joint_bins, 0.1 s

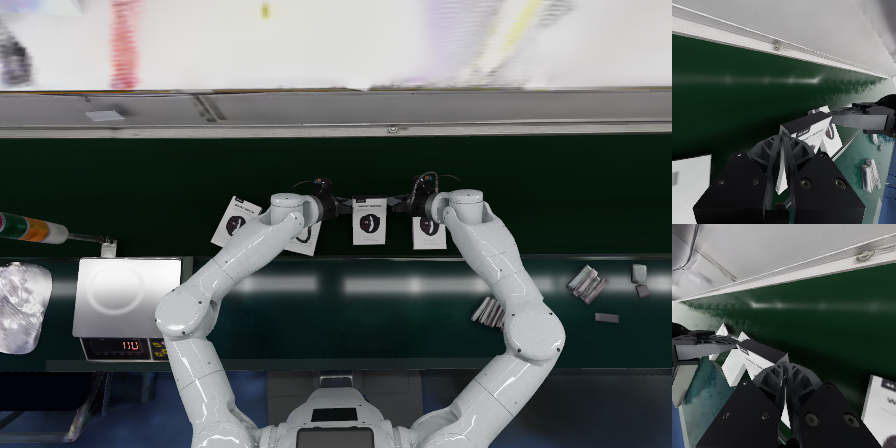R joints 3 -44 -28 -68 121 39 18, 563 -159 117, 30 62 -72, 31 -78 -54, 0. L joints 12 -62 1 -72 -129 36 18, 563 -40 115, 31 -62 -72, -30 -78 54, 0. Camera 301 -5 1221, 17 0 -98, 0 -100 0

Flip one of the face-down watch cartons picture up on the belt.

126 124 127 134 122 125 134 0 128 125 130 135 136 130 120 0
